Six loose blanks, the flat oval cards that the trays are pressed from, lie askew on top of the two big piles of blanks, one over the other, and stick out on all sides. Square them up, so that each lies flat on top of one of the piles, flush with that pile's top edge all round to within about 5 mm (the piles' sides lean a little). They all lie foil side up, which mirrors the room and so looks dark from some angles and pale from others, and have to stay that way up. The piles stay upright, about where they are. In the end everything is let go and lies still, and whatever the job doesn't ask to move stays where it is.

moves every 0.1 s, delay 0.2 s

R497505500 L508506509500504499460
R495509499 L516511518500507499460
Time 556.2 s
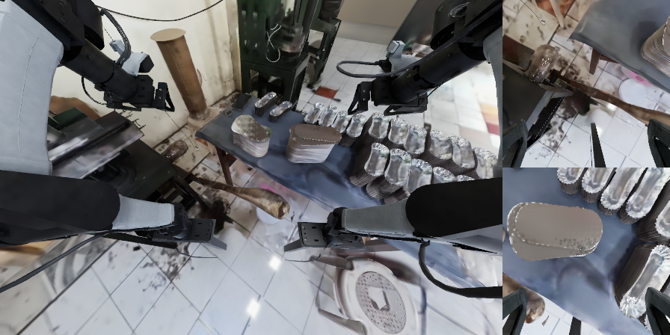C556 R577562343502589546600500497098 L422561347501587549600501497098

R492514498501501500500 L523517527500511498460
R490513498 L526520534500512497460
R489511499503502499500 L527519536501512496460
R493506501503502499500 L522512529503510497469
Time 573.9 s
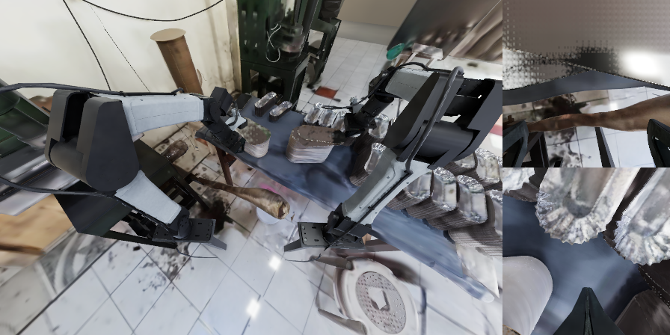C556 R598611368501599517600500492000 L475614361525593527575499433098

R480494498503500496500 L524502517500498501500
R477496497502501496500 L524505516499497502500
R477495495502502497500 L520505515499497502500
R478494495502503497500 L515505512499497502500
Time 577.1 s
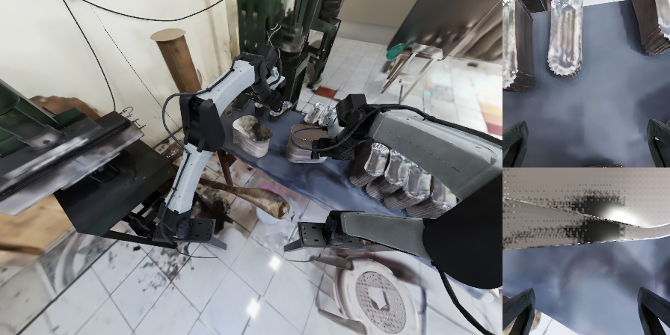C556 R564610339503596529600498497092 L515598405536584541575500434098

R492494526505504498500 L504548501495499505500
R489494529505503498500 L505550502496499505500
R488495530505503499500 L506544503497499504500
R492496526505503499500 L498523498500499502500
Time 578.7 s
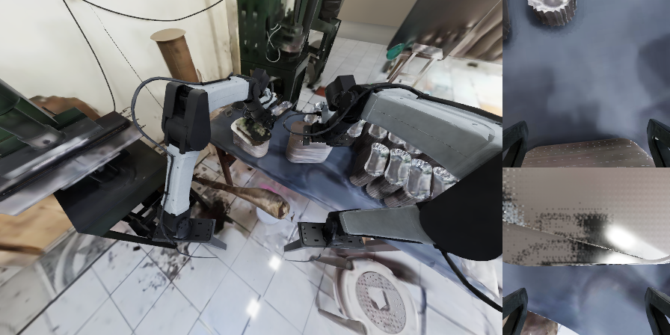C556 R558600349504593536600498494098 L507613395532588534574499433098

R505483511 L505502505
R504490510 L506502507
R504493507499501499500 L507506508
R504492506 L506513506498499502500
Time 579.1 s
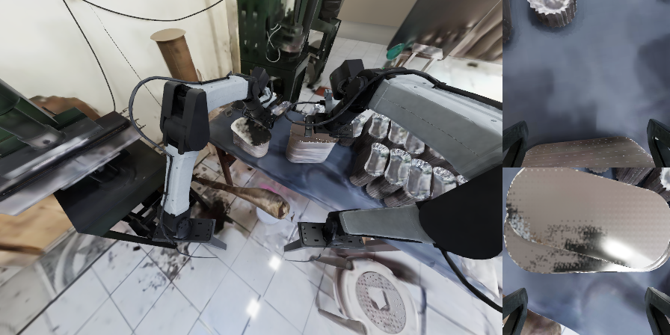C556 R558593352504591540600499494098 L507611395533588535574499433098

R503491506 L506518504497499503500
R503492506 L505518504497499503500
R503493506500500499500 L506515505497498503500
R502494504 L505513504498498502500
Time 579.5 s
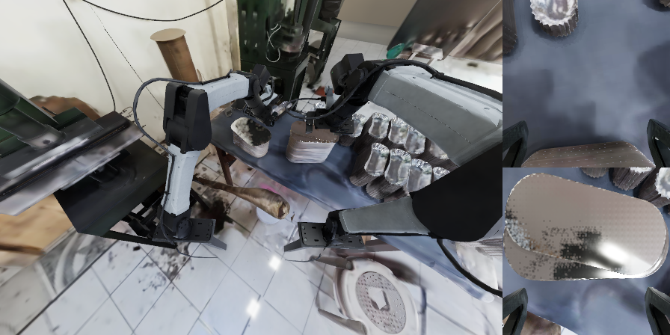C556 R558591355504592539600498493098 L508610397533588535574499433098

R502496502 L505512503
R501497499 L503513501498498502500
R501497499 L503513501498499502500
R501496500 L503513502498499502500
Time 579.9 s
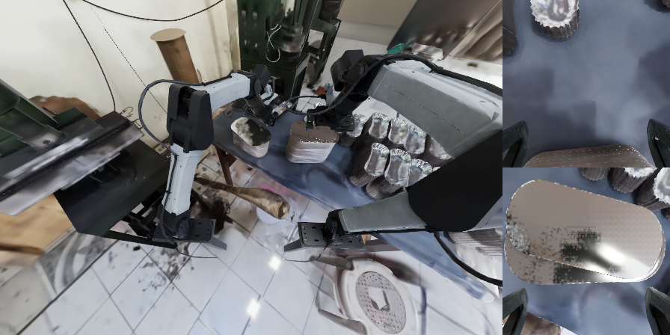C556 R559590356505592538600498493098 L509611398533588535574499433098

R501496500 L503513502
R501496500 L503513502
R501496501 L504513502
R501496501 L504513502
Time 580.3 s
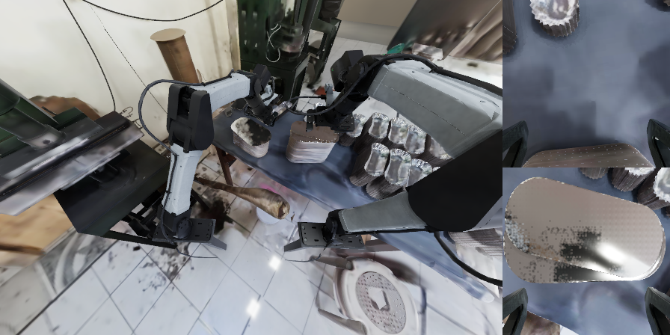C556 R559590356505593537600498493098 L509611397532588534574499433098

R501496501 L504513502
R501496501 L504513502
R501496501 L504513502
R501496501 L504513502
R501496501 L504513502
R501496501 L503511502
R501496501 L502508501
R500496501 L502506502
R500496501 L502507502
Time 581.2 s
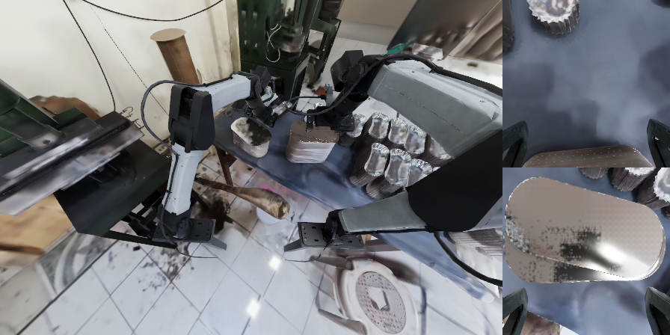C556 R559590356505593537600498493098 L509612398532589534574499433098

R501496501 L502506502
R501496501 L502507502
R500496501 L502506502
R500496501 L502506502
R500496501 L503506502
R500496501 L503506502
R500496501 L502506502
R500496501 L502507502
R500497501 L502507502
R501497501 L502507501
R501498501 L502507502
L502507502
L502507502
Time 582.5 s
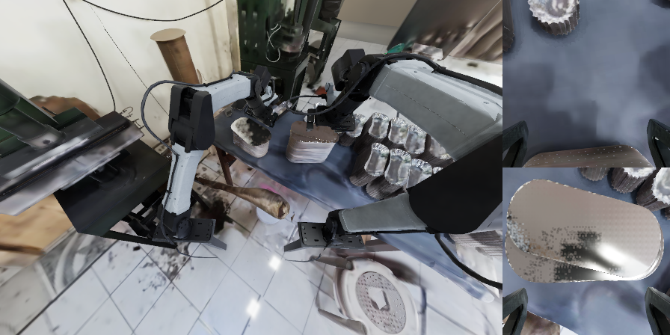C556 R559590356505592538600498493098 L509612398532589534574499433098

R504502515499500501500 L509509500499498502460
R508505529497499501500 L516512498499498503460
R511510539495498502500 L521514497498497504460
R511517541492497502500 L525514490498498503460
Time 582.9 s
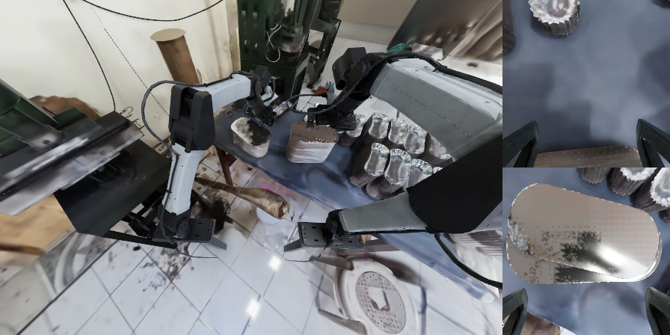C556 R560588358505592540600498493098 L509612398531589534575499433069

R510517539492497502500 L524512486498498503460
R509513535492497502500 L522509484498497503469
R509512533492497502500 L521504481499497502485
R510513532491497502500 L520499477500497500500
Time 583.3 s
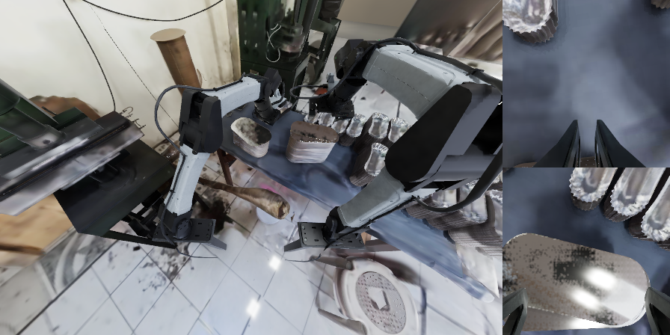C556 R564590373505593537600498492098 L517613395530589533574500433008

R509515530490497502500 L518497475501497500500
R509521529489498502500 L512495469501497500500
R509527528488498503500 L510485469503497498500
R510530527488498503500 L508480468505497496500
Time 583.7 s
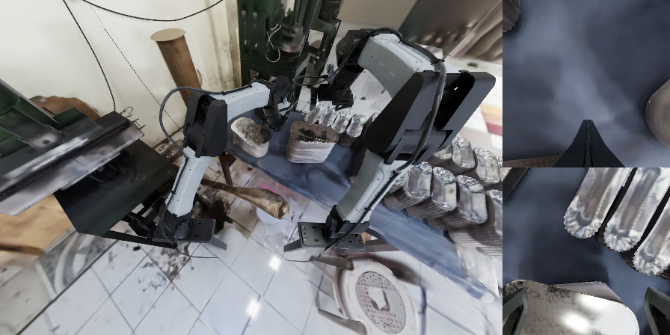C556 R569589387505593536600498493098 L524617386528591530574500433000

R506539511486498503500 L503484462503497497500
R501546495483499503500 L500488461503497497500
R496546484483498503500 L498489469503496497500
R495546489485499503500 L491488473504496497500
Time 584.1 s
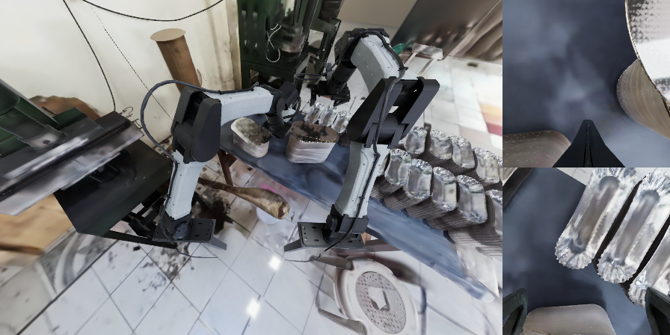C556 R572594398504595532600498494098 L525616373527591530574500432000

R495550493487499503500 L484487476504496497500
R496543495491499503500 L480489485503498496500
R496533494495499503500 L481488498502500495500
R490521489497499502500 L483489508503500495500
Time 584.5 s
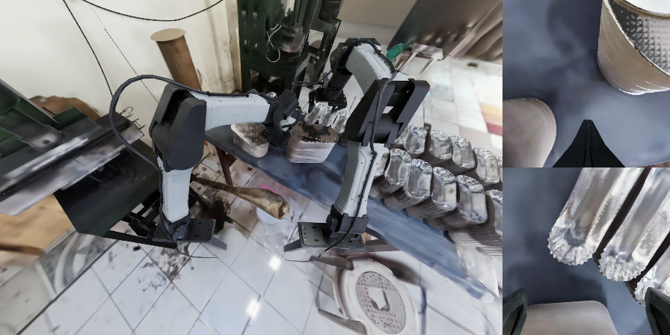C556 R572601397504597524600498494098 L521615361527592529574500433000

R485510483499500501500 L481492511502500496500
R482499478500501500500 L484494507502501497500
R481494477502501498500 L489492506502502497500
R479496477 L493492506503502497500
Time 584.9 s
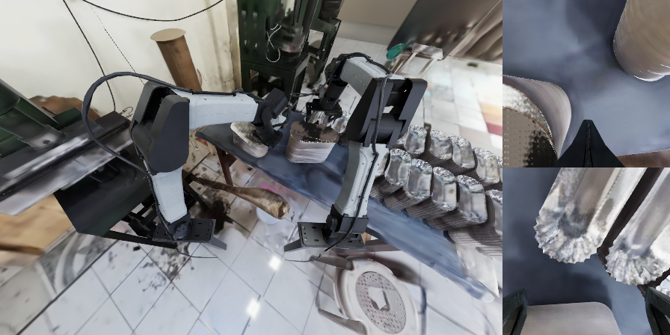C556 R571610393503598519600498494098 L514614362528591530575499434000

R481502476 L492492509503501498500
R485506479 L503493500504499500500
R488506483 L514494491505497501500
R491506485 L507494479505496502500
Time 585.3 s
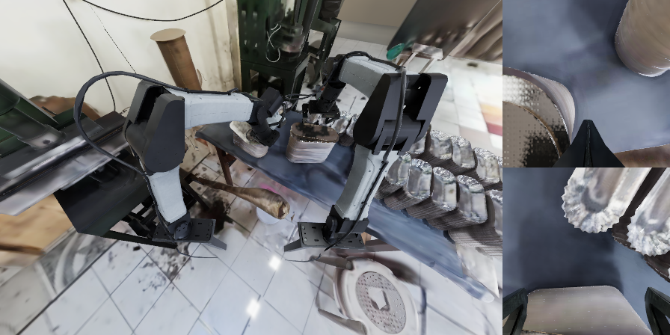C556 R565607386504597522600497495098 L512614362531591528573496432000

R493505485 L498493468504497501500
R495505485 L490493471503497500500
R498508495496501499500 L479490476503496499500
R499511505495501500500 L474490479503496498500
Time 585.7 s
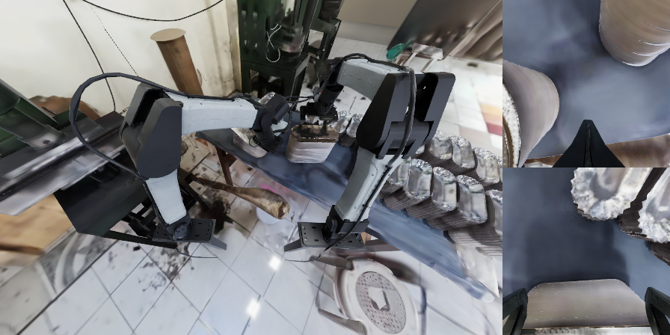C556 R563607383504597523600497494098 L514615354528592529573500432000

R500514511493501500500 L471495476502497499500
R489517513493501500460 L467496479501498499500
R477521508491501499460 L465496485500499498500
R468519504491501499460 L462498488499500498500
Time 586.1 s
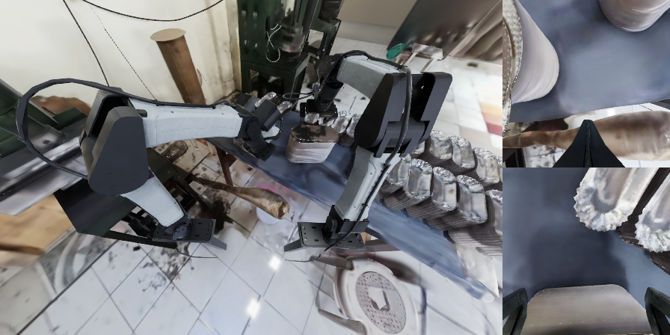C556 R562605387504597525600498494089 L505614345527592530574500433000

R459516501493501499460 L460499499499501499525
R457517498493502499460 L461499505499502500525
R459518495493503499469 L462501510498503500518
R460518489493503498485 L466503516498503501526
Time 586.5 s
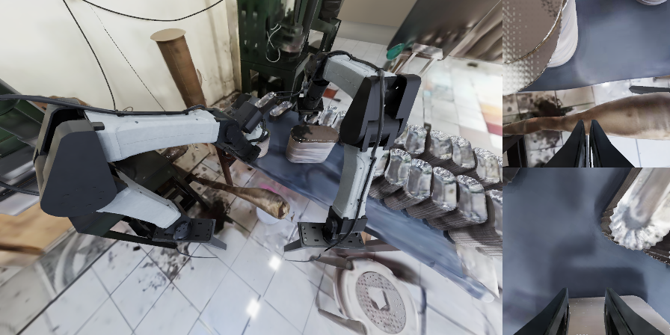C556 R552606392503597524600498496023 L492613343527591530576499435016

R462518481492504498500 L471503522498504501525
R463517476492504498500 L475503526498505501514
R467514469494504498500 L481502530498505500526
R472511463497504499500 L486500533498505500526
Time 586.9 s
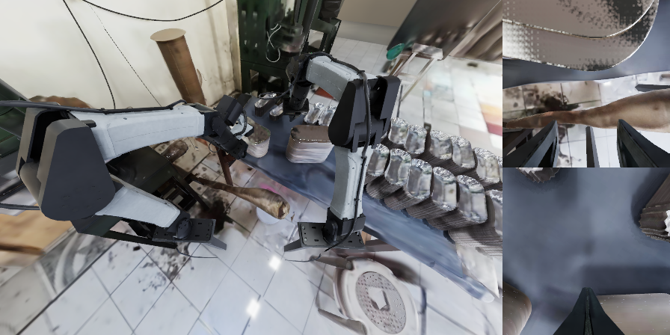C556 R538607391503597523600498497000 L480613350526592530577499437049

R480506464498504499500 L492499527499505499513
R490497464502504499500 L503499521499504500524
R497496463503504500500 L511501515499503501523
R503502465501503499500 L513501511499502501513
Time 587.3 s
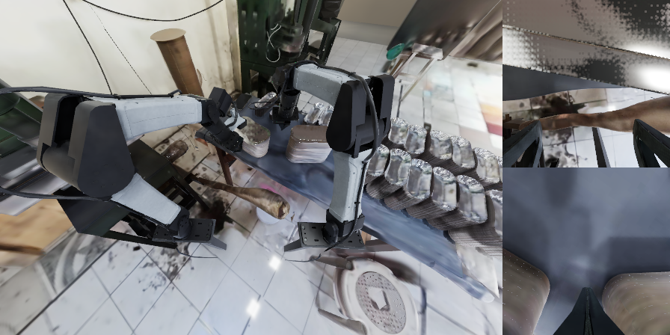C556 R528610380503598520600498496000 L474613360526592528577498436080

R508504478 L514501513
R512505492499501500500 L514502515500500502500
R516509494 L517501519
R517509491496500500500 L518502520
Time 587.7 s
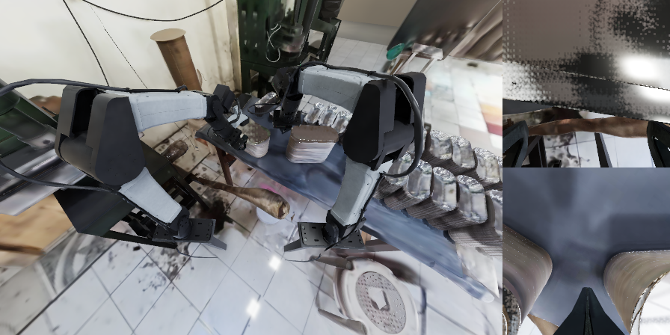C556 R528607372502597523600499495000 L476613364526593528576499435097

R514507489496499501500 L515502516
R510505489497498502500 L512502513
R508505489497498501500 L509502510
R508506490497499501500 L509502510
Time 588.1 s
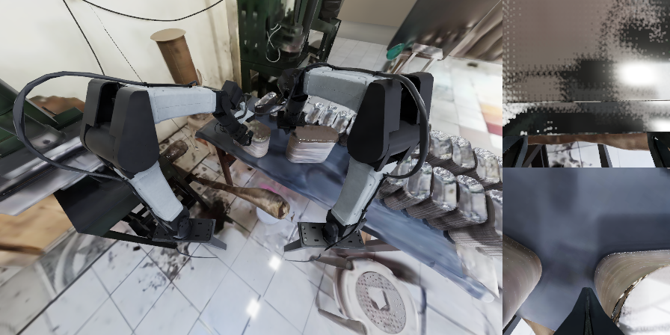C556 R533608372502597522600499494000 L482613370525593528575500434097

R508506491497499500500 L502494499501500498500
R508507491497499500500 L495487489502502496500
R508507491496499500500 L492483483503503495500
R501507491496499500500 L495473487505502494500
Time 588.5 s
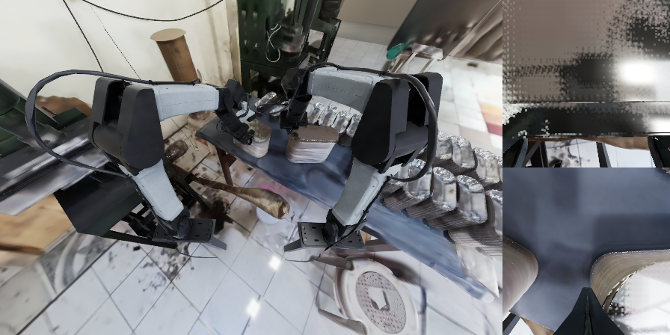C556 R535608372501597523600500494000 L482614370524594526576499435097

R496508492496499499500 L498470496506501494500
R493508492496500498500 L501475501505501494500
R493508493496500498500 L502480501504501495500
R492509493496500498500 L502481502504500496500
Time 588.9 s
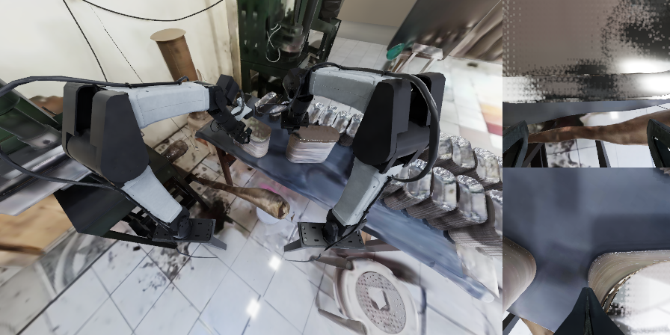C556 R535608372501597523600500494000 L480607367528591531575499434097

R494509494496501498500 L502480502504500496500
R496510495495502497500 L503479502504500496500
R496511495495502497500 L503479503504500496500
R496512495495501497500 L503478503504500496500
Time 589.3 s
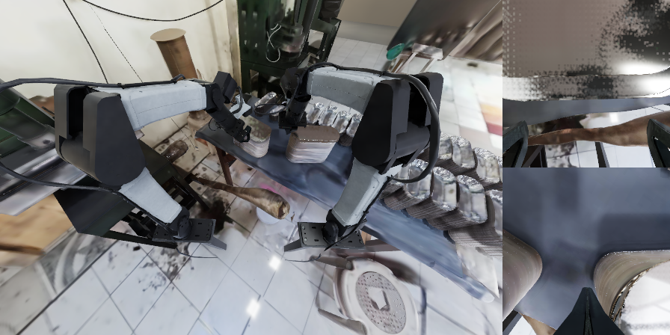C556 R533607371500597524600501495000 L480604367530590532575499434097

R497514493494501497500 L503478503504500496500
R499514493494501497500 L502481503504500496500
R500513494494501497500 L502484502503500497500
R500513493494501497500 L501487502503500497500
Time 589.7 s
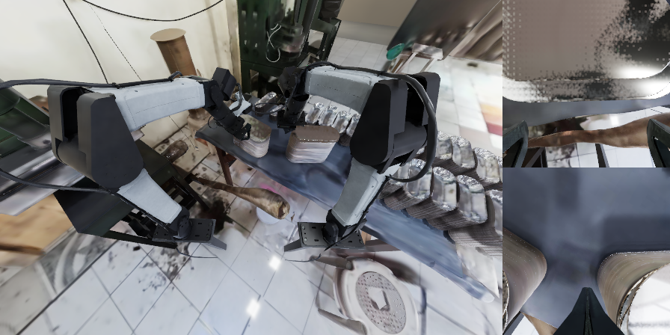C556 R531607372500597524600501495000 L481601368531589534575499434097

R500513493495501497500 L502488502502500497500
R501513493495501497500 L502488502502500497500
R501513493495501497500 L502488502503500497500
R501513493495501497500 L502488502503500497500
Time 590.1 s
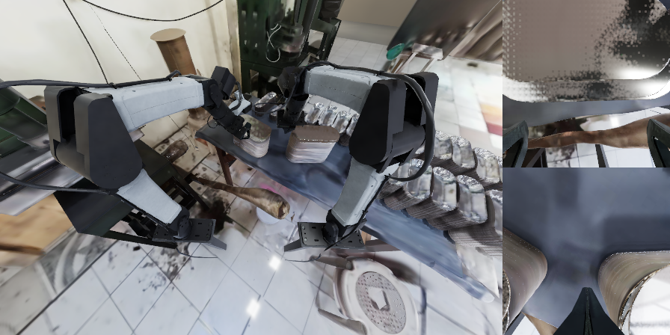C556 R531607372500597524600501495000 L481601368531588535575499434097

R501513493495501497500 L502488502503500497500
R501513493495501497500 L502488502502500497500
R501513493495501497500 L502489502502500497500
R501511494495501497500 L502489502502500498500
R502507495497500498500 L502489502502500498500
R502504497 L502489502503500498500
